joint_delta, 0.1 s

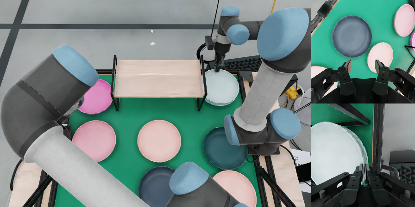R joints -266 -77 123 -115 -89 -87, 366 -308 61, -36 0 -93, 93 -1 -36, 6. L joints -218 -62 72 -76 -85 103, -223 -85 238, 32 27 -91, 71 57 42, 51. Camera -288 18 1018, 43 -1 -90, -1 -100 1

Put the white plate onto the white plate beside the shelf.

R500507506485498500494 L500500500500500500501
